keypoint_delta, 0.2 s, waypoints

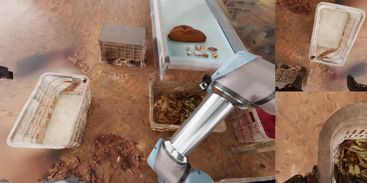R 575 838 576, -1 95 32, -1 32 -95, 34. L -411 339 238, -5 87 48, -99 2 -13, 88. Camera 1102, 6 86 51, 100 -6 0

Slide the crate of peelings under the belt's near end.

R506498505502507476502487542
